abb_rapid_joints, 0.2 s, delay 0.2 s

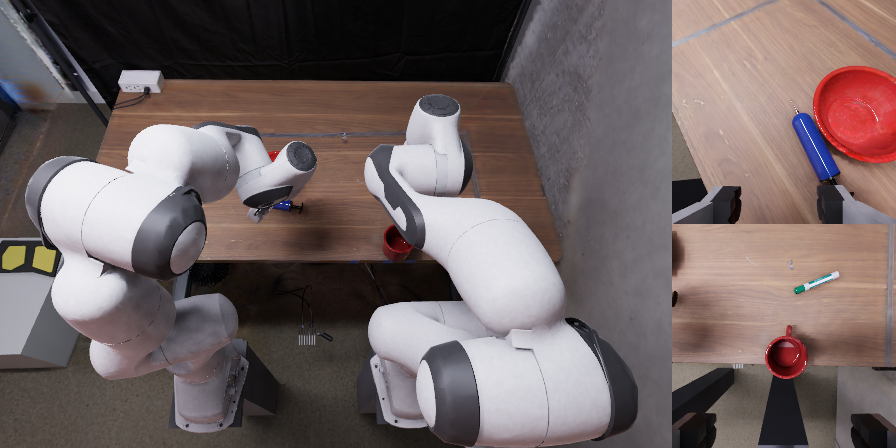R joints 1 -38 1 -159 0 120 46, 323 -243 309, -2 -2 -100, 1 -100 1, 78. L joints 17 -1 -42 -150 41 145 -69, 405 98 168, 21 33 -92, 81 -58 -2, 45. Camera -179 -43 1112, 47 -2 -88, -2 -100 2
T_ROB_R: MoveAbsJ [0.6,-38.4,1.1,-159.3,-0.4,119.5,46.0], vmax, fine, tool0;
T_ROB_R: g_MoveTo 78.0;
T_ROB_L: MoveAbsJ [17.0,-0.7,-42.0,-149.6,41.3,145.4,-69.1], vmax, fine, tool0;
T_ROB_L: g_MoveTo 45.2;

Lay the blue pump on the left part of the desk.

T_ROB_L: MoveAbsJ [10.5,27.4,-44.2,-130.6,65.6,122.0,-114.2], vmax, fine, tool0;
T_ROB_L: g_MoveTo 45.5;
